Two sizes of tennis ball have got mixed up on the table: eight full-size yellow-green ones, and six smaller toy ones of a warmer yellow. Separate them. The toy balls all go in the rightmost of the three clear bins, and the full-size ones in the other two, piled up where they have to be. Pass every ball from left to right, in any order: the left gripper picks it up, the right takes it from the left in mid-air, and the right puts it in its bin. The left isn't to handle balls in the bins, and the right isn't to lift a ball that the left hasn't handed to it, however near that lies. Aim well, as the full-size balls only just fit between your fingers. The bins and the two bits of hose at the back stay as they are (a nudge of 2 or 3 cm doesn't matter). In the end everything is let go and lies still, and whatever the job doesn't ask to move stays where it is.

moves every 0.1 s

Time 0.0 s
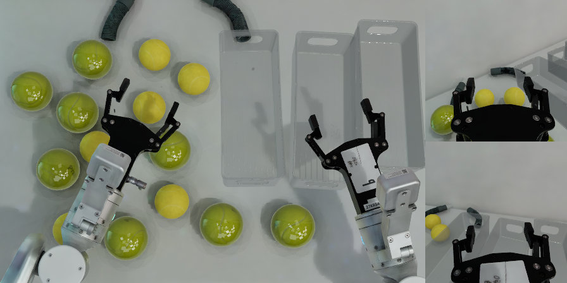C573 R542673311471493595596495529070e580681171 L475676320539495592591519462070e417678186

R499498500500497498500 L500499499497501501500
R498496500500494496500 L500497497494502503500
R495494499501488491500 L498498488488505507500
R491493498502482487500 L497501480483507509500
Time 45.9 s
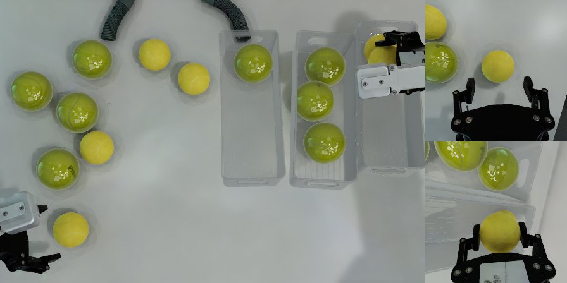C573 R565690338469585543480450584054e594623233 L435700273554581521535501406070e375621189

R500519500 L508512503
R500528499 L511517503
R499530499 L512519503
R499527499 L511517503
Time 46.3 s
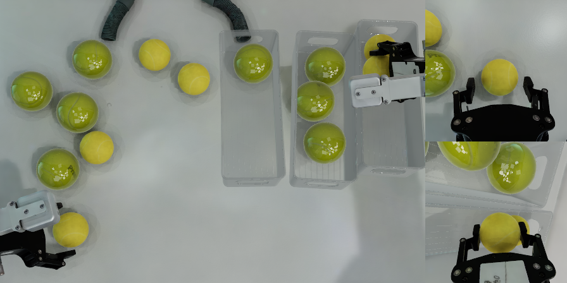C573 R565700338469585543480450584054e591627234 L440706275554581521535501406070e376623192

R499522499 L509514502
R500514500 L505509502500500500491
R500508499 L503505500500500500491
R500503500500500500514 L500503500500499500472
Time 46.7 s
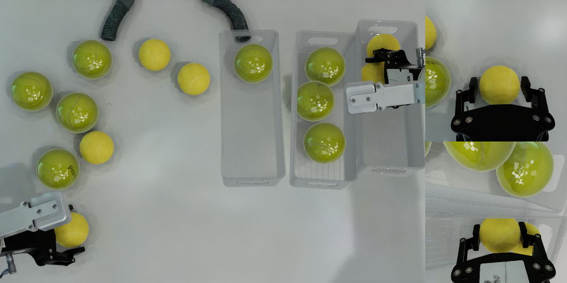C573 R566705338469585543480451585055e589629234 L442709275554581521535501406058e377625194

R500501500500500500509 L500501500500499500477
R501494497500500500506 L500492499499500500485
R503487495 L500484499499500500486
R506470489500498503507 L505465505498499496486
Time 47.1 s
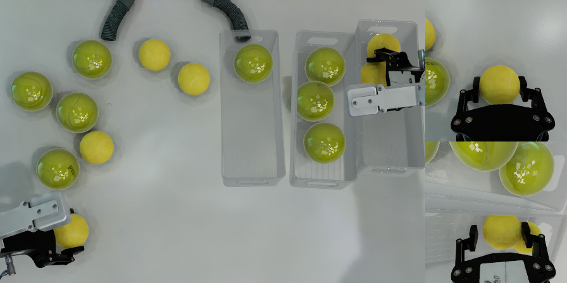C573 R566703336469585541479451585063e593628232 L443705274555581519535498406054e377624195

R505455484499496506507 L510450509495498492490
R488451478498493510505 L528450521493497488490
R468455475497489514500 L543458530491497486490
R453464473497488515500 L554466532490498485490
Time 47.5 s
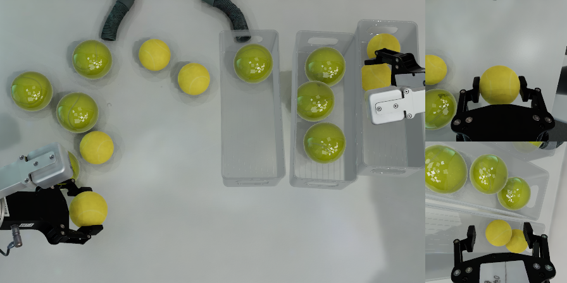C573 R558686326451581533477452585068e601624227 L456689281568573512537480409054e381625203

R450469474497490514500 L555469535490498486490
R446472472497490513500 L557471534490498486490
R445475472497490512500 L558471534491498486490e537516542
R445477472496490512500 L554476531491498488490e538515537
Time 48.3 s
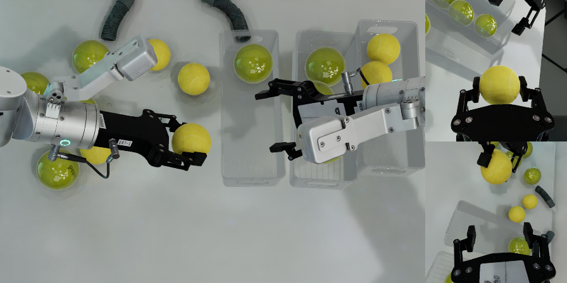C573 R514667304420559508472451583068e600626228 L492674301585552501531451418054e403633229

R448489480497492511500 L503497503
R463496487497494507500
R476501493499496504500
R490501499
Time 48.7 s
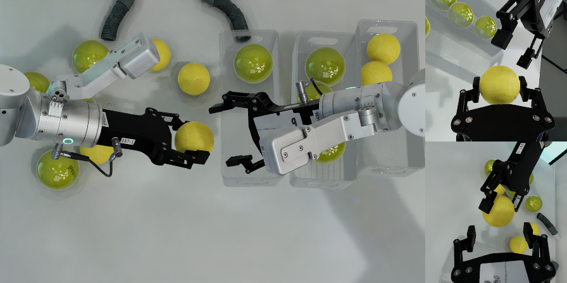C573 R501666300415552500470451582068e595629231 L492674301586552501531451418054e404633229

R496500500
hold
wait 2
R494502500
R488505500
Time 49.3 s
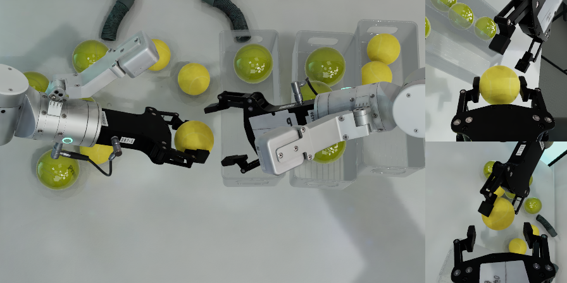C573 R499666300414552501470450582068e594629231 L492674301586551501531451418054e404633229

R482510499
R481513499
R483512499
R487509499
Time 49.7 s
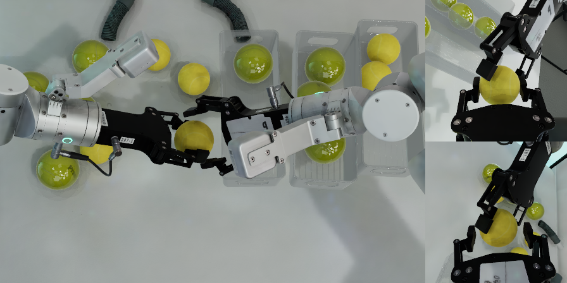C573 R492670300414552500470450581068e591631233 L492674301586551502531451418054e404633229

R492506499499500500491
R495505499499500500491
R498503500499500500472
R499502500500500500477
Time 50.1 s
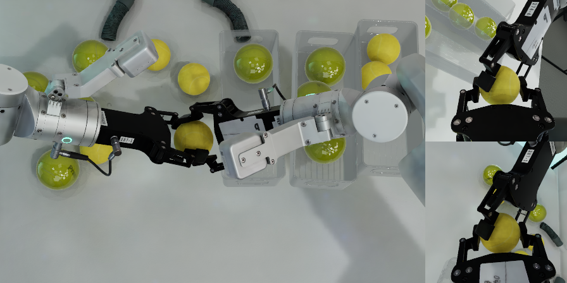C573 R491671299414552500470451582054e589632234 L492674301586551502531451419054e404633229

R500501500500500500485
R501501500500500500485
R501501500500500500485 L501500499500500500517
L501500499500500500517
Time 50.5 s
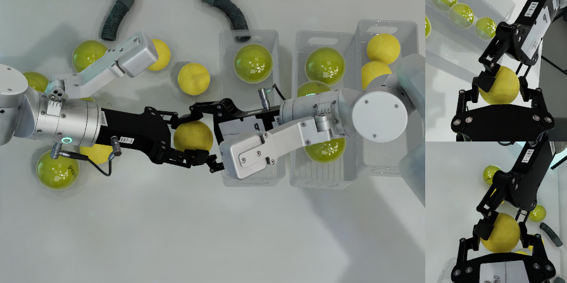C573 R490671299414551500470451582054e589632233 L492674301586551502531451418061e404633229

R507500503500501499490 L494496499500500500514
R514500506 L486493500
R529500512500508494490 L465492500504501506500
R539500517501514490490 L450493499508502510500
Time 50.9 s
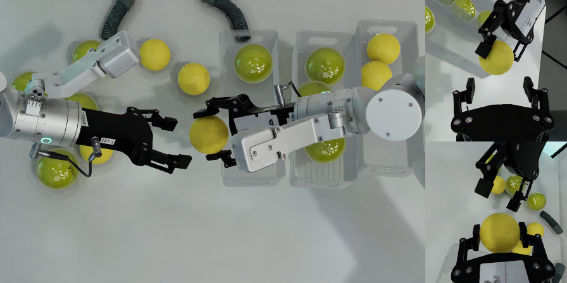C573 R498672303418556506474453584054e593630232 L483672300583555502532455417070e400630226

R550501518503516487490 L438504498511501512500
R556504518502517486490 L434517495511502514500
R560506518502517487490 L432525493510502514500
R560506519502516487490 L434525493510502513500
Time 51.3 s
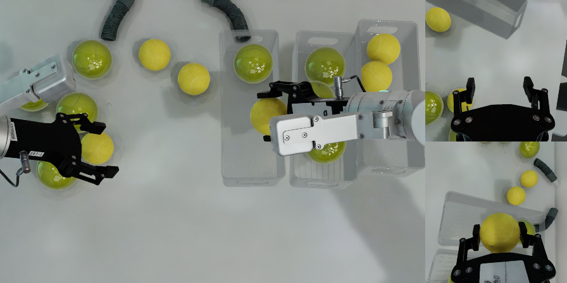C573 R520675311434570526486454588054e603625225 L457678299572569509536475410070e389625217

R560507519501516487490 L434528492509502513500
R559505519502516488490 L435529492509502513500
R560506519502516488490 L444533494509501512500
R561507519501516488490e508499491 L451537495508501512500
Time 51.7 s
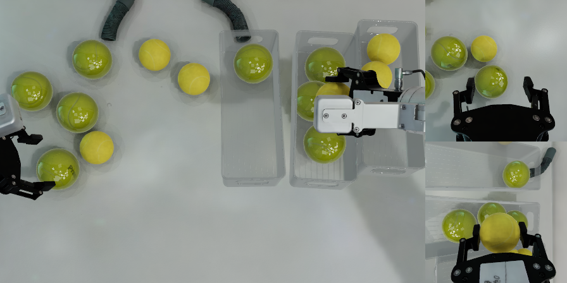C573 R544679318455580540498454589054e608622221 L432690297559579518536495407070e383624209

R560509519501516487490e505501494 L475532497505501508500
R560512519502516488490 L494525500503501505500
R551518516501515489490 L502514500
R545523513501514490490 L503506498
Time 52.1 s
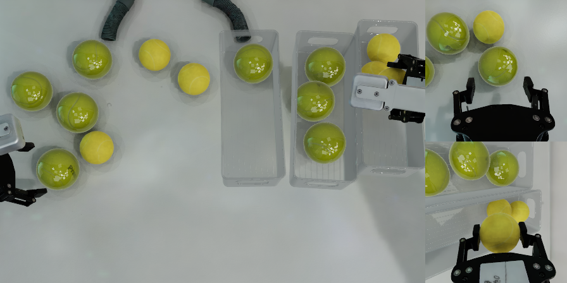C573 R567684326479584550510451587054e609622220 L428698297554582521535501406070e382625207

R525522507500509493490
R511519501499505496490
R502510500 Le500495502
R501504500 Le500495502
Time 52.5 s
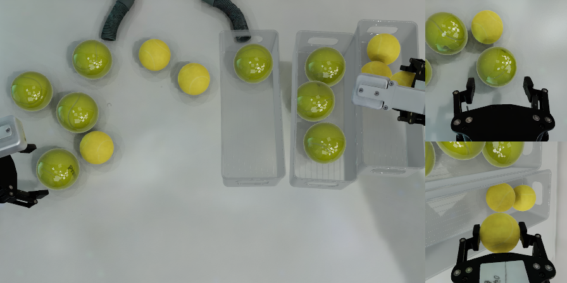C573 R572690327487585551513451586054e609624221 L429699296554582521535500406070e382625207

hold
L500498501
hold
hold
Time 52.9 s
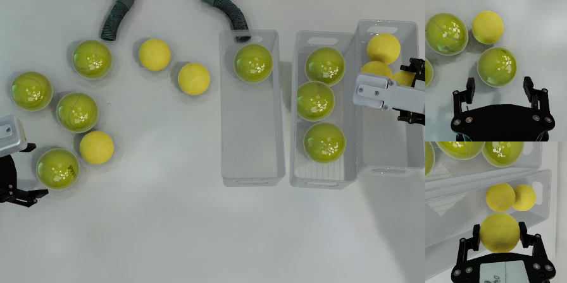C573 R572690327487585551513451586054e608624221 L429698297554582521535501406070e382624207

hold
hold
hold
R499509499 L504506502
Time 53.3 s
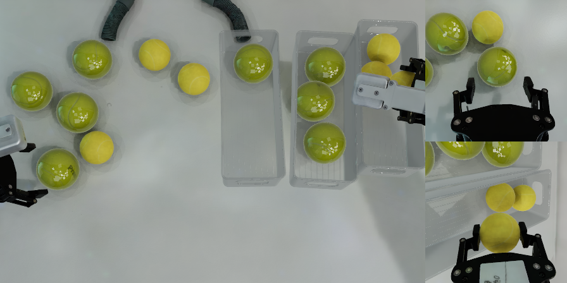C573 R572690327487585551513451586054e608624221 L429698297554582521535501406070e382624208

R499518497 L507512504
R498527496 L512518503
R498530496 L513521503
R498527497 L512519502
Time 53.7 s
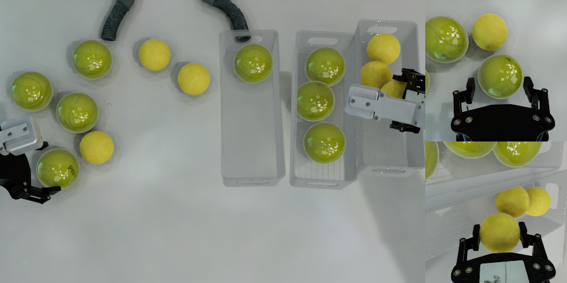C573 R571700327488585551513450586054e607627221 L432704299554582522535502406070e384626210

R499522497 L510516501
R499513499 L506511500
R499508499 L504507500
R499503500500500500514 L502504500499499499480
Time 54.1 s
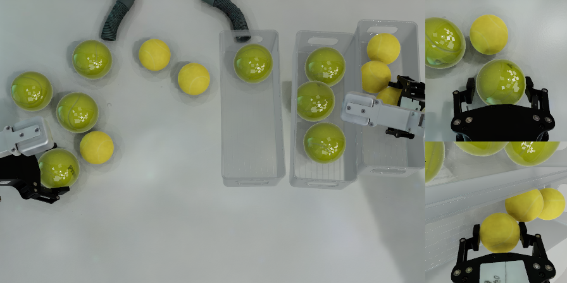C573 R571705326488585551513451586055e607629221 L434707300554581521535501406067e386628212

R499501499500500500508 L502503499499500499480
R500494496500500500506 L501494499499500500486
R501487493 L501486499499500500488
R500469486500496504507 L507466500497499496488
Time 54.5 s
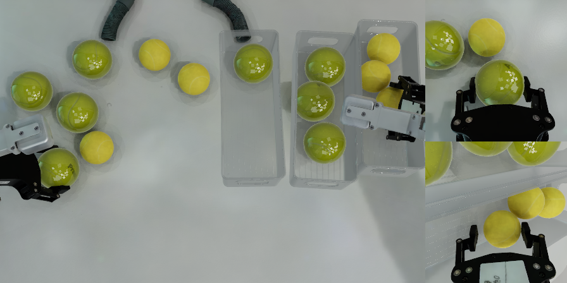C573 R571702324486586550512452587063e609628219 L435704299555581519536498407062e386627212

R497455481500492507507 L513451502495499493488
R482452481501487511505 L535451505493498488490
R465458482500482514500 L553460505491497485490
R452466482499481515500 L564470503489499485490
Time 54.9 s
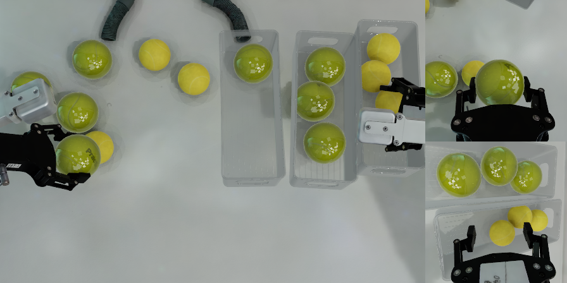C573 R560686315463582543502454589068e614624214 L450687299568573512538480409062e388625216

R449469485500483514500 L565473504490499486490
R444473485500483514500 L567474504490498486490
R441474485499482514500e489510512 L567476503490498486490
R441475485499483513500e485512515 L562482501491499488490
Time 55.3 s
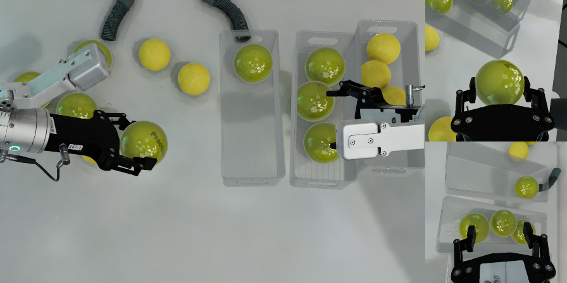C573 R538675309438573529488454588068e611625217 L477677301580559505534461415062e396628224

R440477485499483514500 L559485501492499489490
R439478484499483514500 L542492501494499492490
R440480485499483513500 L528498500496500495490
R443485487499484512500 L512501500
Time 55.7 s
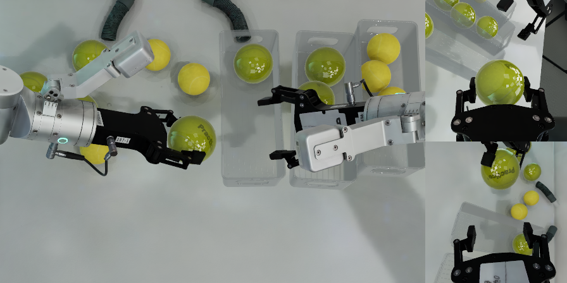C573 R515667302421560511476452585068e603629224 L491674301586552502531452418062e403631229

R447489489499486511500 L506500499
R463497493499491508500
R476501497499494505500
R490502499499498502500
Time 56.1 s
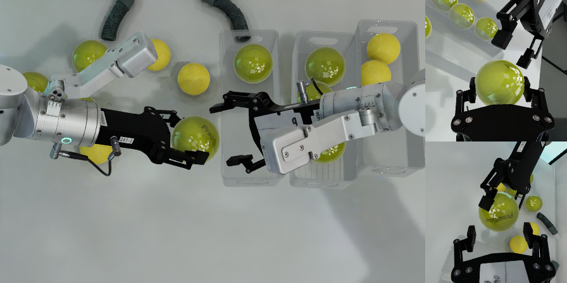C573 R501666300415552500470451582068e595632230 L492674301586551502531451418062e403631229

R496500499
R500499500
hold
hold
R495503501
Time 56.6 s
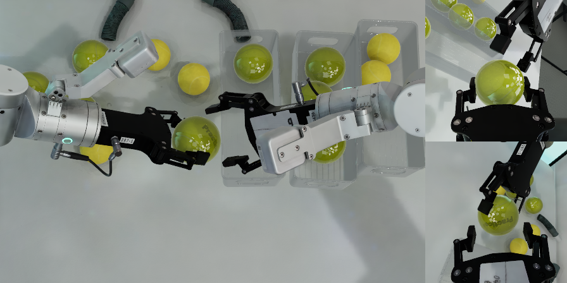C573 R500666300415552500471451582068e594632231 L492674301586551502531451418062e404631229

R490507501
R484511500
R481513499
R483511499
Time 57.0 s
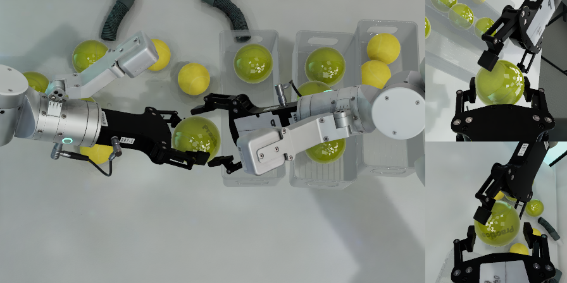C573 R495670300414552501471451582068e591634232 L492674301586551502531451419062e404631229

R486509498
R491506499
R494504499
R498502500500500500480
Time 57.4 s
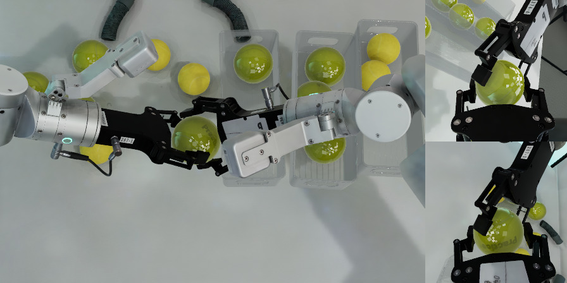C573 R492672300414552500471451582066e589635233 L492674301586551502531451419062e404631229

R499502500500500500480
R499501500500500500486
R499500500500500500487e500495502
R499500500500500500487e500495502 L500500499500500500514
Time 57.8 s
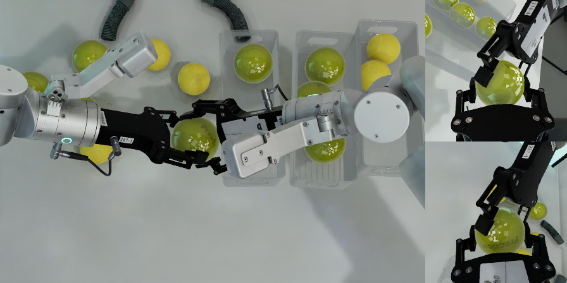C573 R491672300414552500471451582062e589634233 L492674301586551502532451419062e403631229

R500500500500499500487 L501499500500501500510
R506499503501500500490 L495495500500500500507
R513498506 L488492501
R523501516503506492490 L472490506503495504500
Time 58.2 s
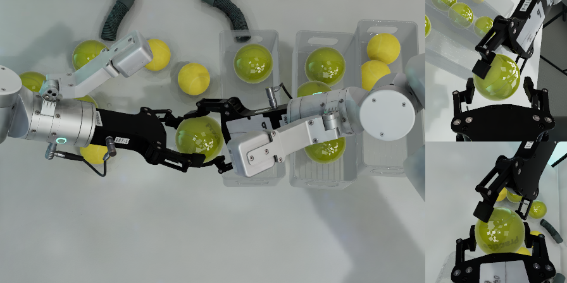C573 R493672300414552500470451582062e589634233 L491673301586551501531451419070e403631229

R530503525505511485490 L460490512505490508500
R525503531507512481490 L452501523506485511500
R520508536508514478490 L451513530507484513500
R516511538508514478490 L452522534507484513500
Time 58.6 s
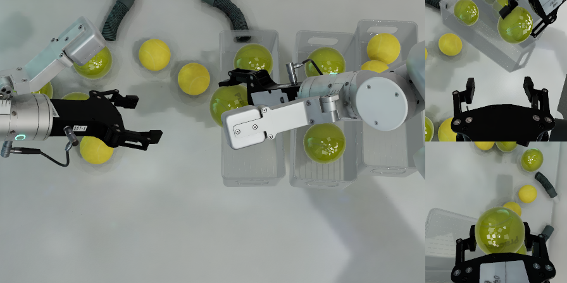C573 R505677316437574523474451583062e590626234 L472674311574563524554465423070e395628223

R513511537508513478490 L453526535506484512500
R513519533507512480490 L453528536506484512500
R510524527506510482490 L452528536506484512500
R506525515504507489490 L454529536506485512500
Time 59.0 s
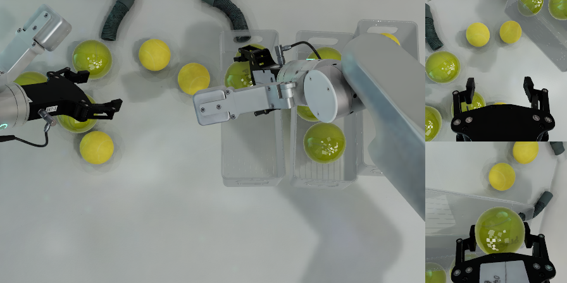C573 R510685328463584539475450583062e582623239 L453684326555571545575483435070e395630222

R501519506502503495490 L457530537505485512500
R501512501 L467531535505487510500
R500505499 L476532533504488509500
L488527522502492506500
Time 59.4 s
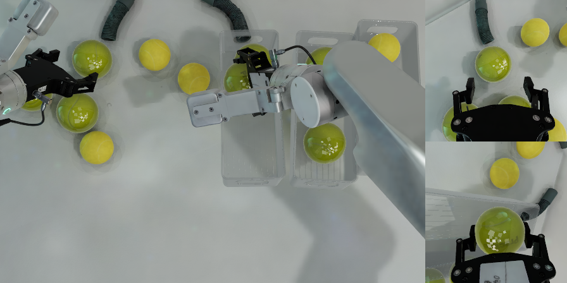C573 R510689329466585541475450583062e580624239 L441695340536573558586498449070e400633226

L498519513501496504500
L498511506
L498505501
L496503500
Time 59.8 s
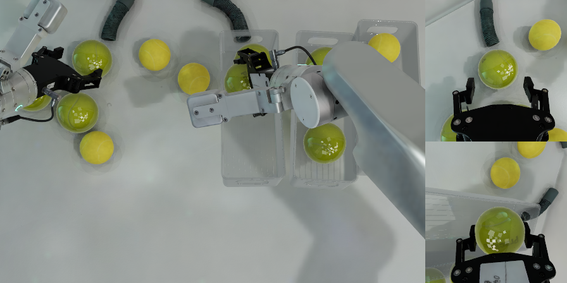C573 R510689329467585541475450583062e580624239 L442699342533574559587500451070e403635228

L496502500
L496502500
L496502500
L497502500
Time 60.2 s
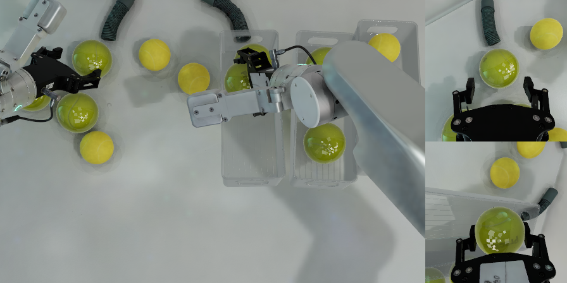C573 R510689329467585541475450583062e580624239 L441699342533574559587500451070e403635228

L498501500
hold
hold
R501510500 L503506503
R501519500 L506511507
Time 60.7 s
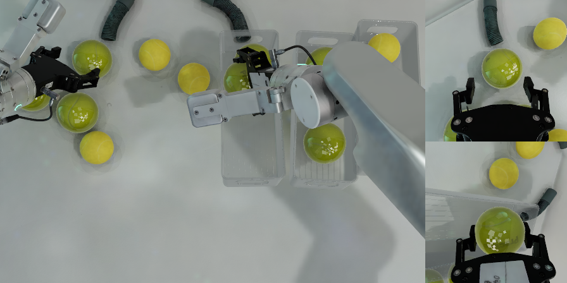C573 R510690329466585541475450583062e580625239 L441700343532574559587501452070e405635229

R502529499 L510516509
R500533498 L510518511
R500529498 L508516510
R500525498 L507512508
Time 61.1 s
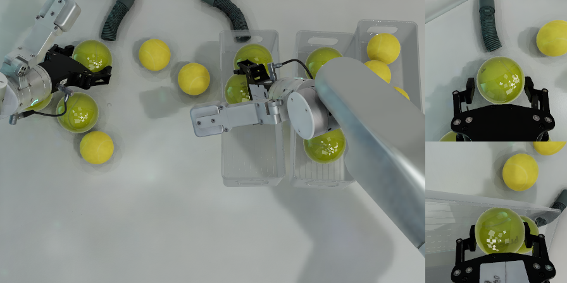C573 R510700329466585541475450583062e578629239 L444707347532574559587501451070e412637233

R500516499 L504507505
R501511498 L503503503
R500505499500500499514 L501501502500500499479
R500503499500500499508 L502500502500500499479
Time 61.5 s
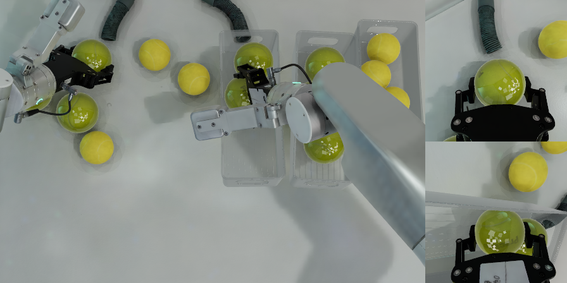C573 R510703329467585541475450583065e578630239 L445708348533574559587500451063e415637234

R501497497499500500506 L501491501500500500486
R503490495 L501484501500501500488
R509474491499499502500 L504466497499504497488
R512461487499498504500 L507452494498508494488
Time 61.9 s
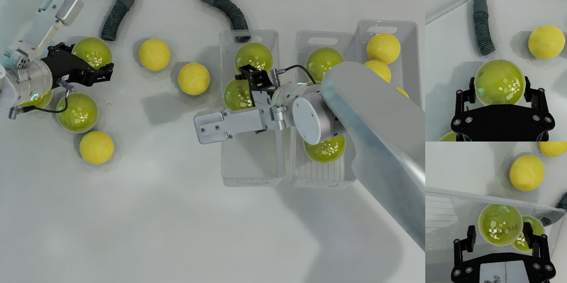C573 R512697325464585539474451583068e582628238 L447701346537574555585496447062e412634234

R509453481498494511500 L520452482496512490490
R502453475495489516500 L531461470494515488490
R498458472494488519500 L538471461494516487490
R493461472494488520500 L539474459495515488490
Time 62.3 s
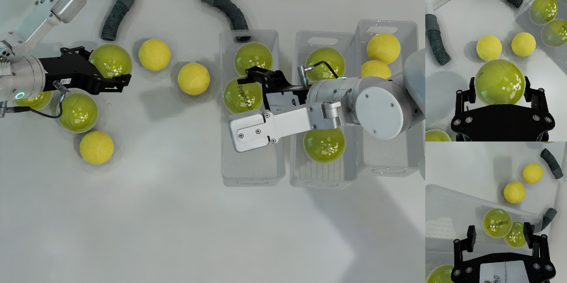C573 R511679315440576525472451583068e594625233 L460687333560570539570478432062e406629232

R491466469493487520500 L541477456494515488490
R490468469493487520500 L543477456494516488490
R487475474494489518500 L543478456494515488490
R484483478494491515500 L543480456494514488490e498508496
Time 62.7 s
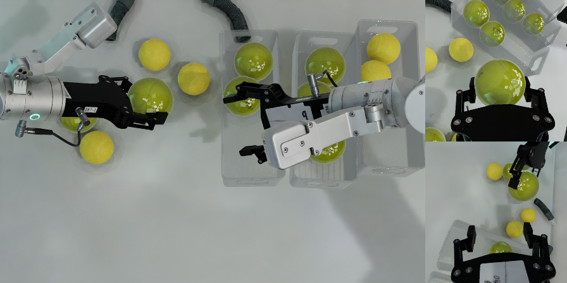C573 R506666302419558506471450582068e597627230 L477678315577561518549461422062e403629229

R483496486496494510500 L541484459494513489490e501510497
R485504494498496505500 L538487463495512490490
R491505498498498502500 L529491474497509493490
R497502500 L520496484498505496490
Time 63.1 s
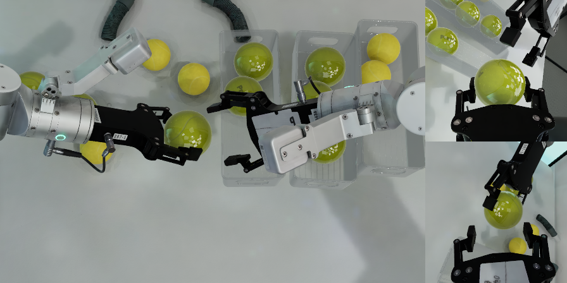C573 R501666300415552500470451582068e595630231 L490674302585553503532452419062e404632229

L510498493
L505498497
L502498500
L502498500
L501498500
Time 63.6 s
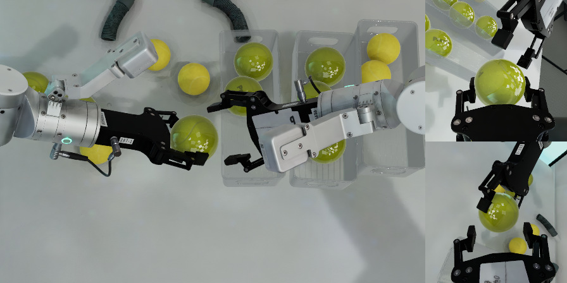C573 R501666300415552500470451582068e594630231 L492674301586552502531451419062e404633229

L501498500
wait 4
R493503500
R487506500
R482509499
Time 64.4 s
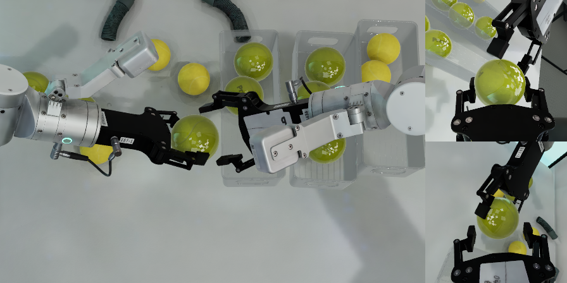C573 R497667300414551500470451582068e593631232 L492674301586551502531451419062e404633229

R481512500
R484511499
R487510499
R493507500
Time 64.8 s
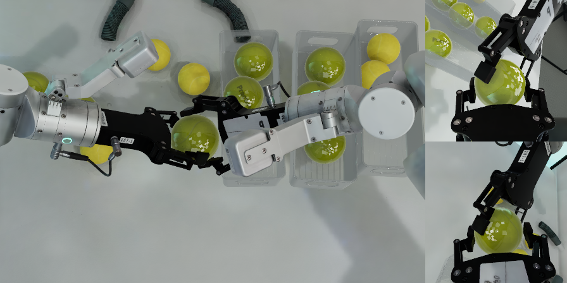C573 R491670300414551499470451582068e589632233 L492674301586551502531451419062e404633229

R496505500
R499503501500501500480
R500503500500501500480
R500501501500501500486
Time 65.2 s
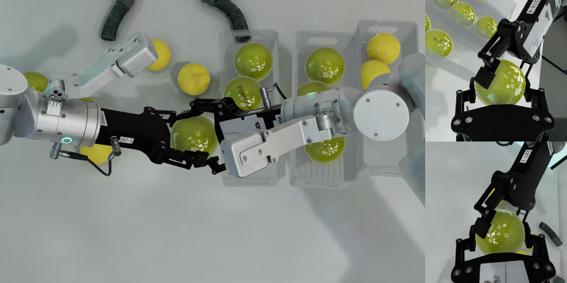C573 R491671300414551500470451582063e589633233 L492674301586552502531451419062e404633229

R500501501500500499487
R501501501500500499487 L501500499500500500514
L501499499500501500509
R507500503500501499490 L493495499500500500507
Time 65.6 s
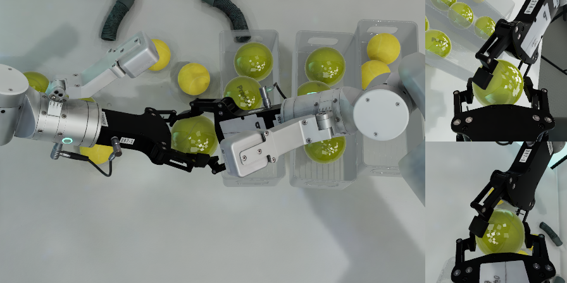C573 R491671300414551500470451582062e589632233 L492674301586552501531451419069e403632228

R514500506500502498490 L485492501
R523502511499511493490 L469491501500491506500
R527502514498518489490 L458494502499483512500
R522501509497521486490 L453506500499478516500
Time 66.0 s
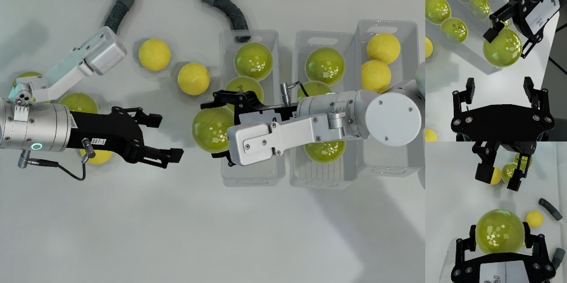C573 R499673305422561514481457588062e594630231 L480671302578561514549454426070e395631222

R518503508497523484490 L455520498499476518500
R515504506497523484490 L456528495498476519500
R515505506497523484490 L455531495498476518500e483502477
R515506507497523484490 L456533496498477518500e486497481
